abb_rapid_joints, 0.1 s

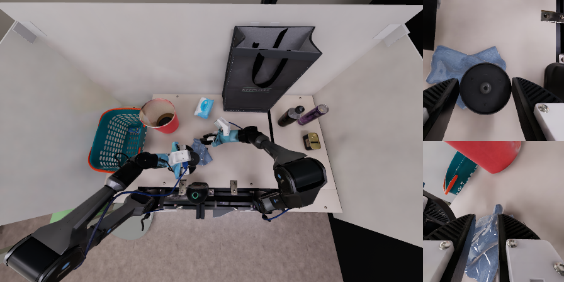R joints 16 108 -52 87 57 -87, 301 16 80, 5 89 -46, 65 -38 -66, 29. L joints -24 70 -34 -46 43 88, 190 76 86, 14 -60 -79, -98 -17 -4, 71. Camera 110 -25 690, 28 0 -96, 1 -100 0
T_ROB_R: MoveAbsJ [15.7,107.8,-52.4,86.5,56.6,-86.6], vmax, fine, tool0;
T_ROB_R: g_MoveTo 29.3;
T_ROB_L: MoveAbsJ [-23.6,70.3,-33.6,-45.7,42.6,87.6], vmax, fine, tool0;
T_ROB_L: g_MoveTo 70.9;

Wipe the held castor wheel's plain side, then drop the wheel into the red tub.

T_ROB_R: MoveAbsJ [15.6,108.6,-51.9,87.2,56.8,-88.1], vmax, fine, tool0;
T_ROB_R: g_MoveTo 27.8;
T_ROB_L: MoveAbsJ [-24.7,71.2,-33.9,-44.7,41.7,86.2], vmax, fine, tool0;
T_ROB_L: g_MoveTo 55.4;
